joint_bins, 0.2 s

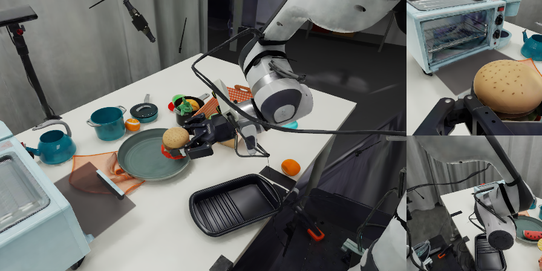R joints -5 2 -17 -150 110 121 25, 527 -27 193, 76 56 -33, 60 -80 4, 62. Camera 182 399 642, 41 -68 -61, -86 -51 0

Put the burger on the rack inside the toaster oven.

129 141 131 144 114 120 135 62
